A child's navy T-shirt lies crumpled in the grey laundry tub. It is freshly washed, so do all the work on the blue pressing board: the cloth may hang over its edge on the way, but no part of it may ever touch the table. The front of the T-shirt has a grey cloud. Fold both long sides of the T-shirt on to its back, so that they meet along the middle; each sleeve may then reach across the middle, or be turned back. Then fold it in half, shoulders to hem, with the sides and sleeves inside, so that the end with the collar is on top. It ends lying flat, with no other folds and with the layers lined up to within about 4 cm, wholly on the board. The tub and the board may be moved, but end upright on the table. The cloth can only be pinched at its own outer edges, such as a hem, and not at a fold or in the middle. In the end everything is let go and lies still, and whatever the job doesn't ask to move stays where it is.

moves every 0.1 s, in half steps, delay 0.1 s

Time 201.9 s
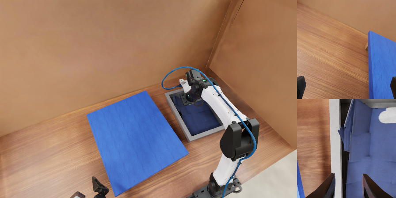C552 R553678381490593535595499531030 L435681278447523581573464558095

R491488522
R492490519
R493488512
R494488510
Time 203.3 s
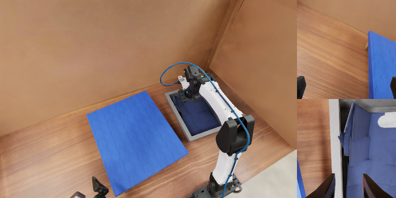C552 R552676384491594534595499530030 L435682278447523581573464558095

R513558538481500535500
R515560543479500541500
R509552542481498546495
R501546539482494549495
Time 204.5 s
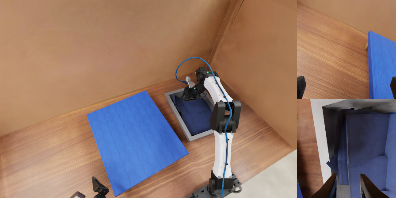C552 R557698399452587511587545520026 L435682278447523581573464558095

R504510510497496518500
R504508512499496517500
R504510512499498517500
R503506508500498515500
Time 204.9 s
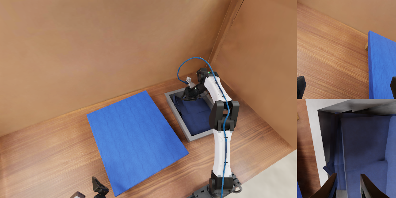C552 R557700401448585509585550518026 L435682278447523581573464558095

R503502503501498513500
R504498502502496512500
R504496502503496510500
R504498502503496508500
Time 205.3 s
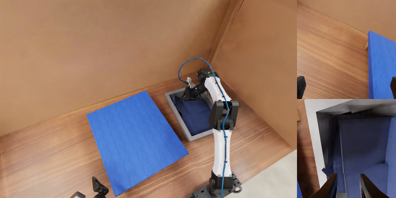C552 R557701401445583508583553517026 L435682278447523581573464558095

R504498502501498507500
R504500502502498505500
hold
hold
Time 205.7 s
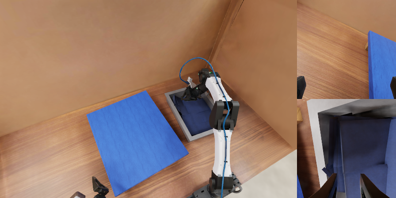C552 R558701402443582508582555519026 L435682278447523581573464558095

hold
hold
hold
R487518499500498500500
R478532502502496501500
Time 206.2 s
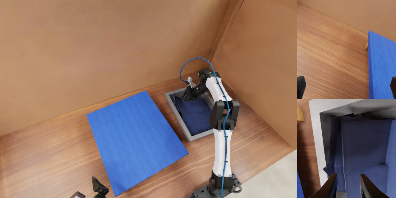C552 R558701402442581509581555520026 L435682278447523581573464558095

R474536496
R471534490496496500500
R467530491497494501500
R469530492
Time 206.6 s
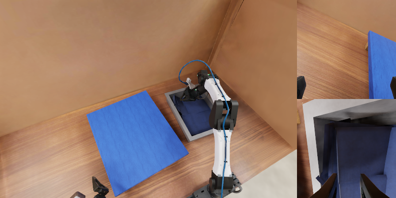C552 R556705403442581511581555522026 L435682278447523581573464558095

R474528489496496500500
R479520489
R480520490
R480520492
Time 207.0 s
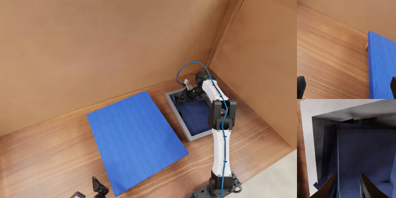C552 R554707404442581510580555524026 L435682278447523581573464558095

R478524491494500500500
R479526489494500500500
R481522488492502499500
R486516488492502499500
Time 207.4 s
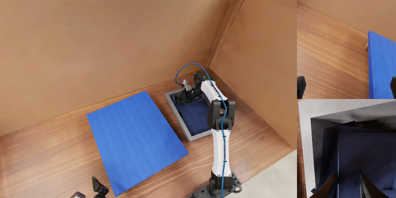C552 R553709404442580510580555526026 L435682278447523581573464558095

R489510491494502500491
R489510491494502500491
R489510491494502500495
R491512490492502499500
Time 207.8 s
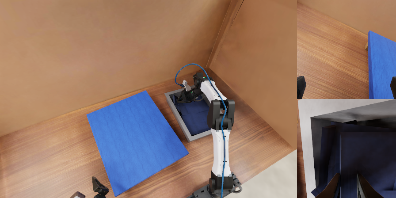C552 R552710404441580510579555525019 L435682278447523581573464558095

R491512490494502498500
R495510491
R499508493496500498494
R503500499499500497494
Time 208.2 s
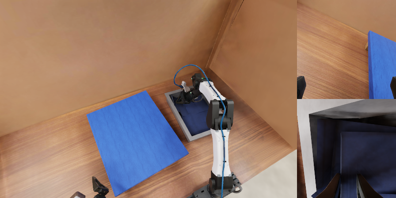C552 R550711402441580508579556524017 L435682278447523581573464558095

R506498502
R505498504
R503496503
R502496505
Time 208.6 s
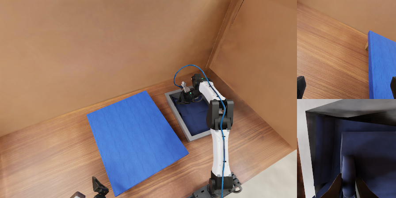C552 R551712402442581508580555523013 L435682278447523581573464558095

R500496504502500501487
R500494504502500501487
R502494505502500501489
R500496504502500501489
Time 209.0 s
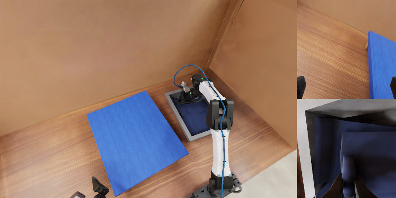C552 R551711402442581508580555523012 L435682278447523581573464558095

R501496503502500501489
hold
hold
hold
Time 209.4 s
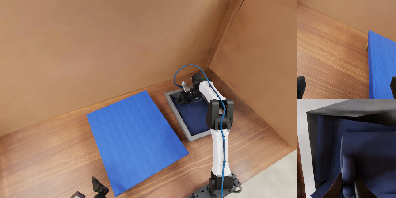C552 R551711402442581508580555523012 L435682278447523581573464558095

hold
R511482505499504502490
R526466506497508501490
R535458510497510501490
R546458515500512500490
R550470516503510499490
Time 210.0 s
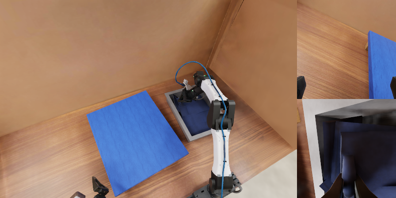C552 R554706403442581509581555521012 L435682278447523581573464558095

R549478513503508497490
R549488512503506497490
R552492510506504496490
R554500511507502499490
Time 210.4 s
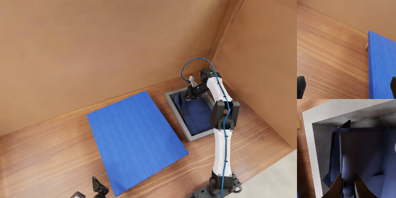C552 R561702405443581513582555517012 L435682278447523581573464558095

R555504509507500499490
R550512510506500500490
R546516508505500504490
R539520510505500509490
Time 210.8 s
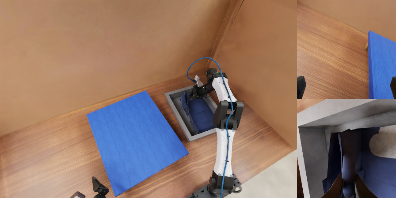C552 R570703407444581517583554516012 L435682278447523581573464558095

R533520509506500511490
R519514506506498511490
R514512503504498510490
R508514501504496512490
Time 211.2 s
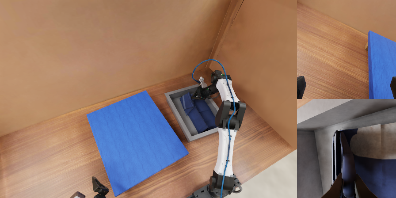C552 R576705408442579519581556515012 L435682278447523581573464558095

R508520501502498512490
R507514503503498510490
R507512503503498510490
R507512503503498510490
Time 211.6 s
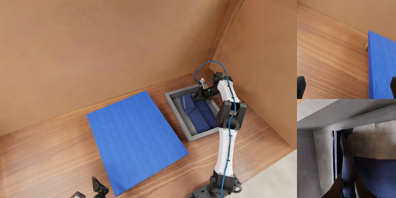C552 R577708409438576519579560515012 L435682278447523581573464558095

R510516502503498510490
R513518501501498507490
R510512502502498505490
R508508501
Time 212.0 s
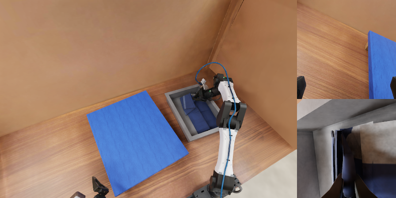C552 R578710409435574519576563516012 L435682278447523581573464558095

R504504500
R505504498
R505506498
R505504498
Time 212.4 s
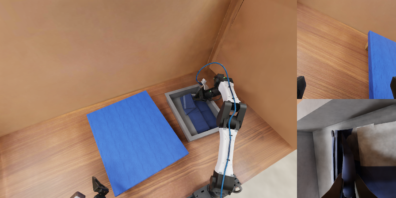C552 R578710409435573520576563516012 L435682278447523581573464558095

R503504499
hold
hold
hold
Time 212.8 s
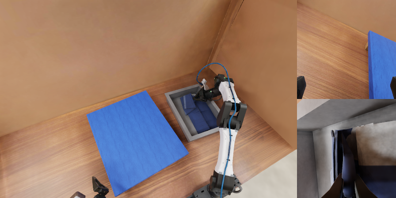C552 R579710409434573520575564517012 L435682278447523581573464558095

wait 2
R500502500500502500514
hold
R503498497498502499511
R502492494
R505478493497504492500
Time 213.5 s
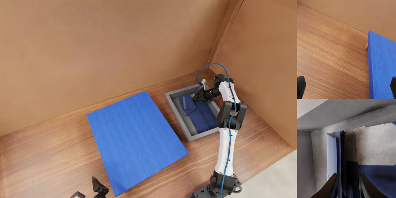C552 R579711409435573520576563517024 L435682278447523581573464558095

R507464494496506483500
R499452491496508472500
R490436492498512462500
R470424488499512456500
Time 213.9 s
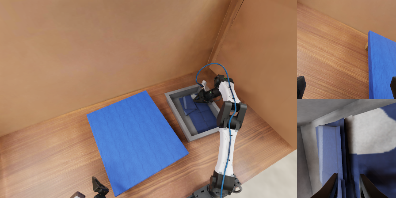C552 R581713407442580516581557511024 L435682278447523581573464558095

R455418488500512452500
R450432484499514450500
R455448477499518450500
R463464474498520452500
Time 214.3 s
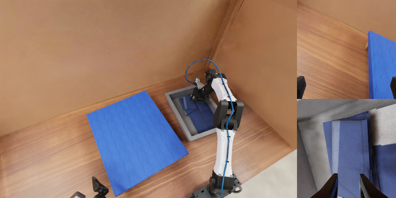C552 R573707404462592514592537509024 L435682278447523581573464558095

R469468474499520456500
R478466480502520464500
R485466485504518469500
R489462491508516475500
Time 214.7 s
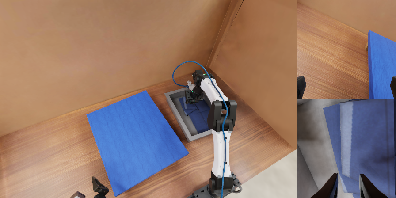C552 R567709399483598509598517503024 L435682278447523581573464558095

R490458494508512480500
R488456493509510482500
R487456495511510485500
R484458491510508487500
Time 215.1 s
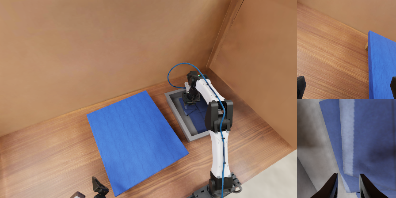C552 R565710398493599508600507500024 L435682278447523581573464558095

R484458491510508487500
R487454495510508491500
R492452499511506494500
R496452500512506496500
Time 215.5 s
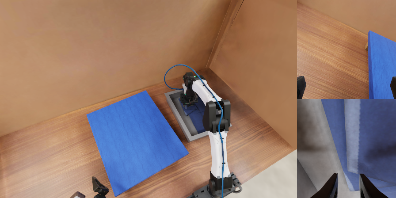C552 R563711396499600507600501498024 L435682278447523581573464558095

R496450500512504498500
R493450501511504500500
R492450503511504500500
R493456501511504500500
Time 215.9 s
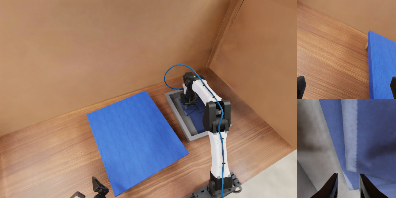C552 R564710396500600508600500497024 L435682278447523581573464558095

R495468502506502500500
R498486499
hold
R499504502
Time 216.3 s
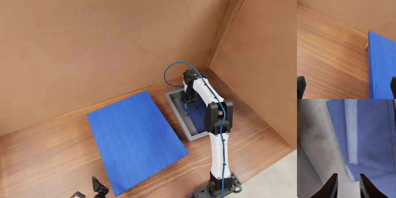C552 R563705396500599512600500496024 L435682278447523581573464558095

R499504502
R499504502
hold
R501504503
R499504502
R499504502
hold
R499504502
R499504502
R500506500
R500506500
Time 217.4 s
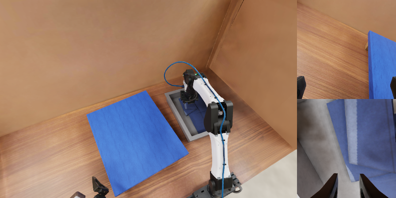C552 R563704397500599512600500496024 L435682278447523581573464558095

R501508498
R501508498
R502524501499496487500
R504540502495492474500
R506552502495488465500
R507550503495488465500
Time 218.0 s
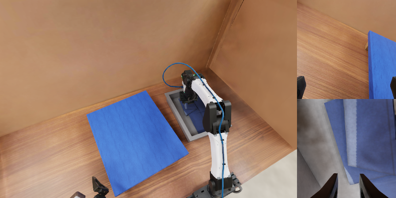C552 R563707397506599511600494498024 L435682278447523581573464558095

R513532505499490471500
R516518509502494479500
R515514511504496484500
R511518509503496488500
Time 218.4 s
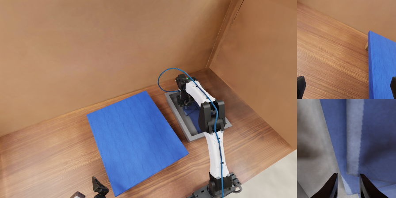C552 R563713396517598509598482502024 L435682278447523581573464558095

R507518503499496491500
R505524498496496494500
R505524498498496495500
R506526500
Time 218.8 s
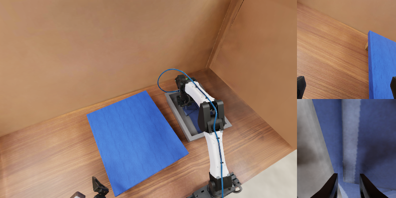C552 R564715398521597511598479502024 L435682278447523581573464558095

R506522496
R506522490495496496500
R506520490494498498500
R506520490494498498492
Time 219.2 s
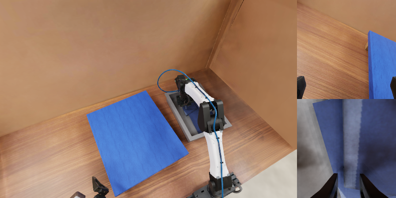C552 R564715399521597512598478502024 L435682278447523581573464558095

R506518490494498498492
R506518490494498498500
R506516492494498498500
R504510495
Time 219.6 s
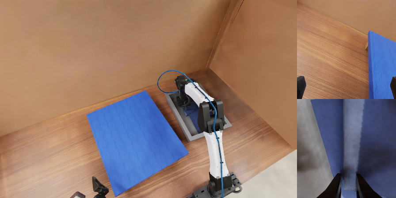C552 R564717398521597511598478503017 L435682278447523581573464558095

R503506497
R503506497
R503504497
R503504499
